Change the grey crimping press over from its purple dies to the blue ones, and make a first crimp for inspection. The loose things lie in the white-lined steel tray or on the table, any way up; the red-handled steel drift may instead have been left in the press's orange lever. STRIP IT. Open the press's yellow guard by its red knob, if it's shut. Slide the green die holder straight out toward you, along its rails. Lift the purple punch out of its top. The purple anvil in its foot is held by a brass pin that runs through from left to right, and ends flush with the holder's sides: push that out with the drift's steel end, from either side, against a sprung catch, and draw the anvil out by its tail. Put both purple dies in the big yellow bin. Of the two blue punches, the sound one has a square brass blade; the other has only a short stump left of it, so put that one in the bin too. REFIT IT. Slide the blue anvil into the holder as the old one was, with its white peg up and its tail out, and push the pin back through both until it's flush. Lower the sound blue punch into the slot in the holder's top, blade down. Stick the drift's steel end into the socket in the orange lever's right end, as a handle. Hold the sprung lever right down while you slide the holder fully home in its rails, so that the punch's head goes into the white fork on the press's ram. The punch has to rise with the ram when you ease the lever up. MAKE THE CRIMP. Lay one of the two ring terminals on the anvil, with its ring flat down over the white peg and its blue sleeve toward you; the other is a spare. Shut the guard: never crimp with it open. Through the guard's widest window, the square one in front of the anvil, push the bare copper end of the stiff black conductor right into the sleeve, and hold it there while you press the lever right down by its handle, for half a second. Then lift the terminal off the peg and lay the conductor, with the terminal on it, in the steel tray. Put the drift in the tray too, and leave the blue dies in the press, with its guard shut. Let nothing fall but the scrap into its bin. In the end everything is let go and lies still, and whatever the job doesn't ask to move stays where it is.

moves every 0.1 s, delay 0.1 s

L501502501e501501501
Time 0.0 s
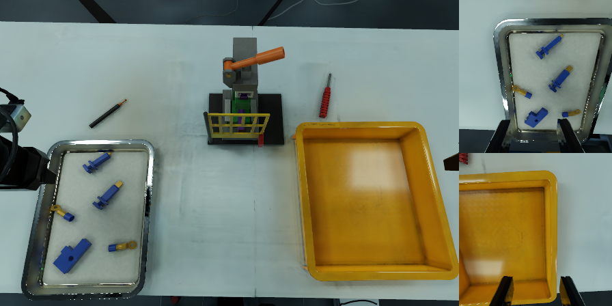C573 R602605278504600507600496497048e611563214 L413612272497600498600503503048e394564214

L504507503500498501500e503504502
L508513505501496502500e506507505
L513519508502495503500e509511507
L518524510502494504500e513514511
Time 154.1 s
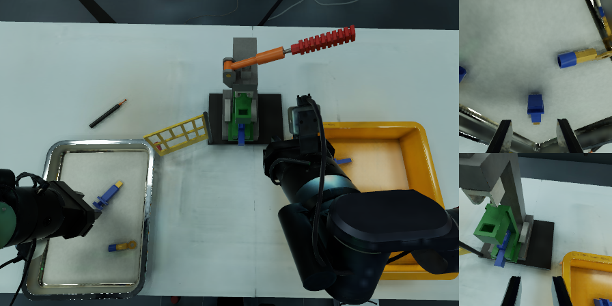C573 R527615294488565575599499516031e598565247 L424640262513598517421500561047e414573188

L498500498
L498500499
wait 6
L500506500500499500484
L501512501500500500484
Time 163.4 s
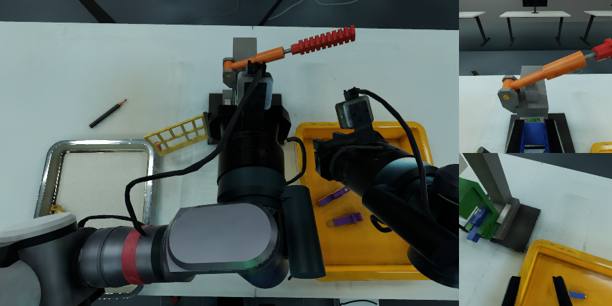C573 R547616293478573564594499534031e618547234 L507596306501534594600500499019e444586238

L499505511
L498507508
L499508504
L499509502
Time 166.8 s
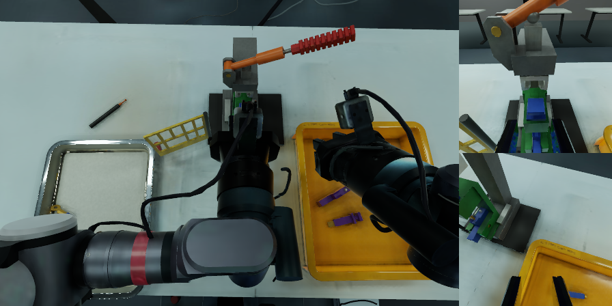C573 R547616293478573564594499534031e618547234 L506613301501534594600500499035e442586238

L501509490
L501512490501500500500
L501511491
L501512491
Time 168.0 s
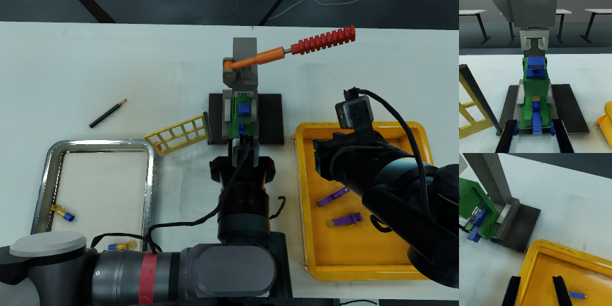C573 R547616293478573564594499534031e618547234 L506624294500532595600500500028e444587233

L502507495498500500478
L501506495
L501506495
L501506496
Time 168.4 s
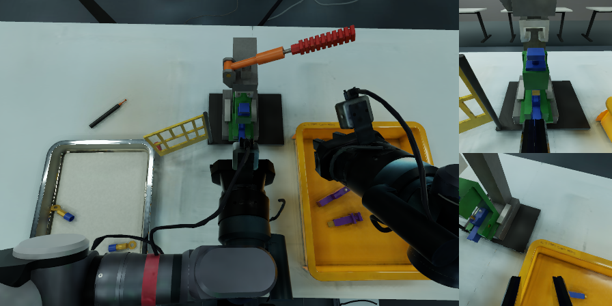C573 R547616293478573564594499534031e618547234 L506626293500533594600500500000e444587232

L502505496
L502504496498501500500e501499504
L502504496e500499504
L501502499
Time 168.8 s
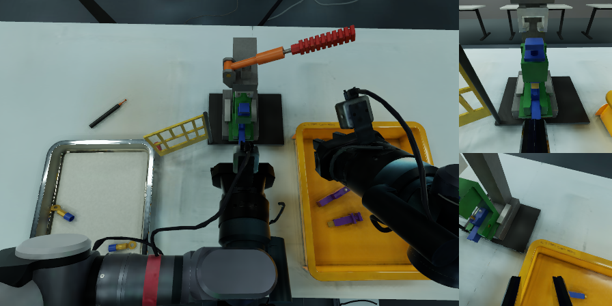C573 R547616293478573564594499534031e618547234 L507628292500535594600500499000e445587232

L500503498
L500504498499500500500
L501504498
L501504498
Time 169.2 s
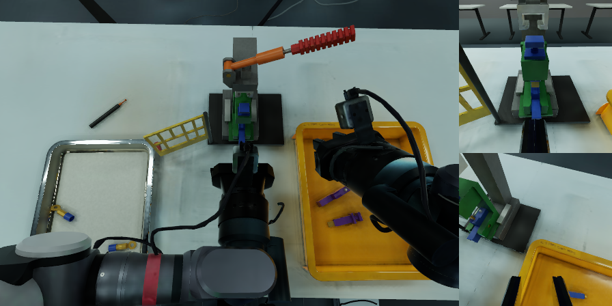C573 R547616293478573564594499534031e618547234 L506629292501535594600500499000e445587232

L501503498498500500500
L501503497
L501503497
L501503497
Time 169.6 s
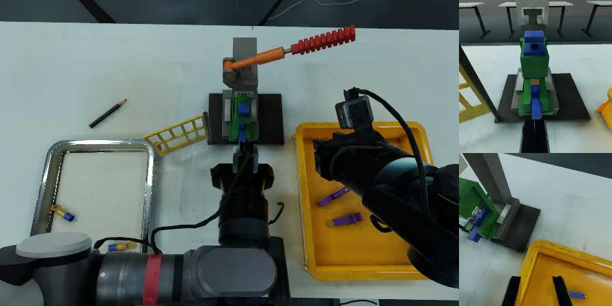C573 R547616293478573564594499534031e618547234 L506630291500536593600500499000e445587232

L501503498
L501503497499500500500
L501503497
L501503497
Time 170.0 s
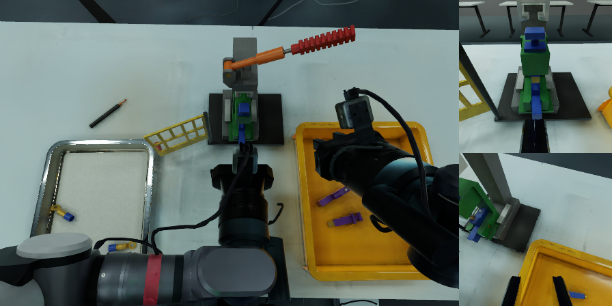C573 R547616293478573564594499534031e618547234 L506631291500537593600500500000e445587232

L501502498e500499504
L501501498e500499504
hold
hold
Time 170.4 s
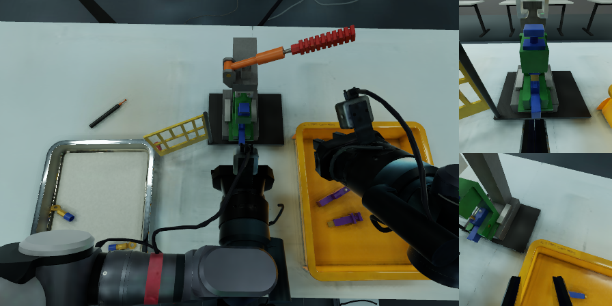C573 R547616293478573564594499534031e618547234 L507631291500537593600500500000e445587233

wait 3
R502499502e501498498
R508497506502501500500e503495497
R516495513504502500500e506490494
R526492519505502499500e508485492
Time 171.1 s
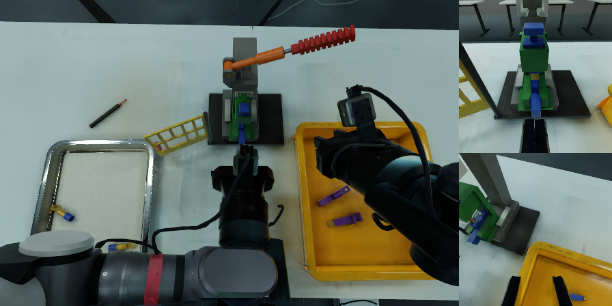C573 R548615295477572565594500533031e619545234 L507631291500537593600501500000e445587233

R533488524507503499500e510481490
R539483528508503498500e511476489
R544479530509501497500e511472489
R547472532510499497500e511467489
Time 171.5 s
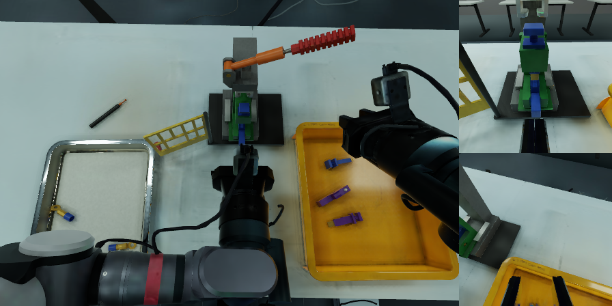C573 R561609305480565573595496530031e623538230 L507631291500537593600500500000e445587233

R548468531510497495500e509463491
R545463530509495494500e506460494
R540459528508492492500e504458497
R532455527507489491500e500456500
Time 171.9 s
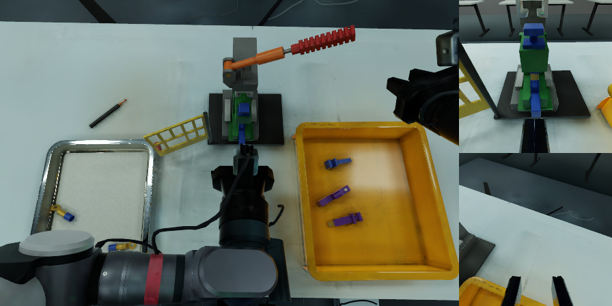C573 R578595317478556580593486535031e626523227 L507631291500537593600500500000e445587233

R523455524505487491500e497455504
R513456521502484490500e493455509
R501459517500481489500e489456513
R490463514498480488500e485459517
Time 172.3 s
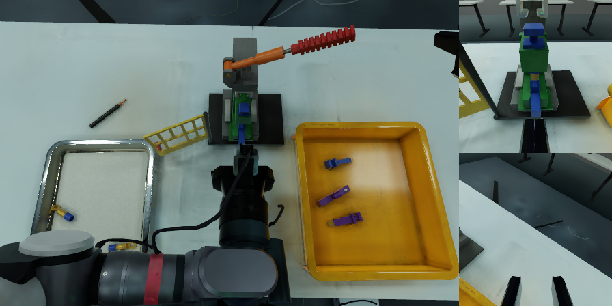C573 R585577326468555577581474552031e624505229 L507631291500537593600500500000e445587233

R481469510495479488500e482462521
R471477506492479489500e479467526
R466484502490479489500e476472529
R461490497488478489500e475478530
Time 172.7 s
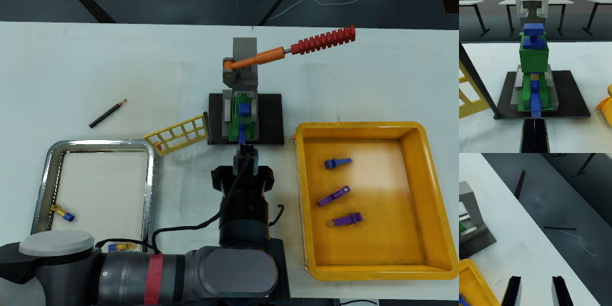C573 R576565329457567560557469576031e617491238 L507631291500537593600500500000e445587233

R459495493487479490500e474483531
R458500490487480491500e474488531
R460503487487482491500e474493529
R462505484488484492500e476496527
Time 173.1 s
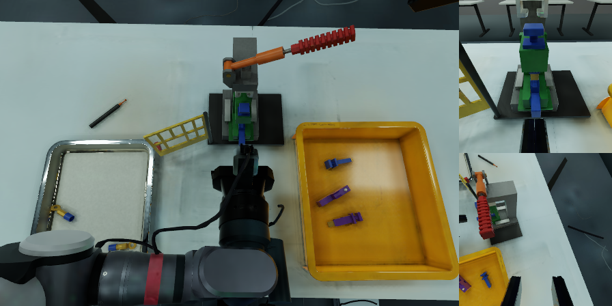C573 R559564326453582532529480594031e607484250 L507631291500537593600500500000e445587233

R465506483489485493500e478499525
R470507484489487494500e480502522
R475506486491489495500e482504519
R480505488493491496500e486504515
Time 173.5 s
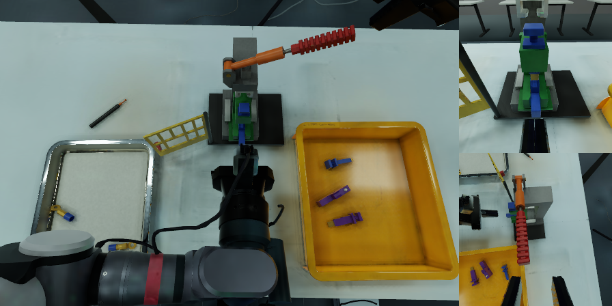C573 R546566319456590509508494599031e598484259 L507631291500537593600500500000e445587233

R485504491495494497500e489503511
R491503495497497498500e493502507
R497502498e497501503
hold
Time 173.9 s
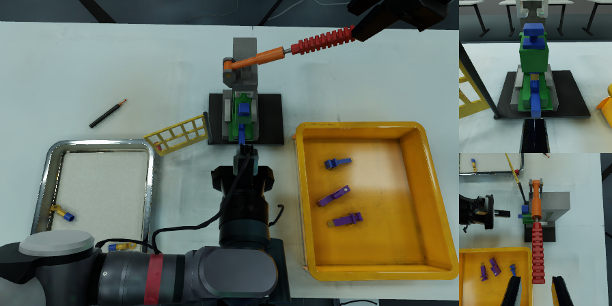C573 R541567316459591501501500600031e594485263 L507631291500537593600500500000e445587233

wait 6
R497505500
R495510501
R494513500499499500500
R494513500
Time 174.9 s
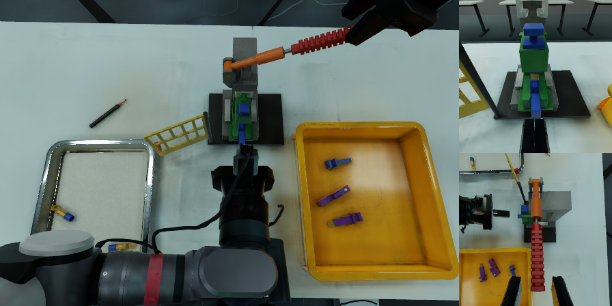C573 R539569316460592500501500600031e593485265 L507631291500537593600500500000e445587233

R495511501
R495510501
R495509501
R496508500
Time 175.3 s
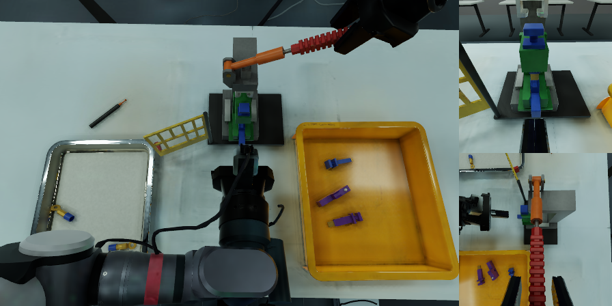C573 R538574316460592500500500600031e592487267 L507631291500537593600500500000e445587233

R498504500500500501468
R499501499500500501468
R499500500500500500482
R499499500500500500485
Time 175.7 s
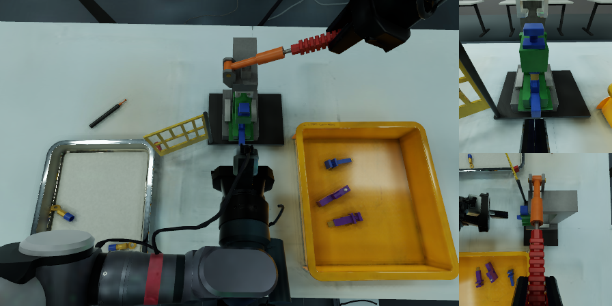C573 R537576316459591499500500600016e592488268 L507631291500537593600500500000e445587233

R499499500500500500485
R499500500500500500485
R501505500500500504490
R503510500500500508490
R504513499499501510490
R504513499499501510490
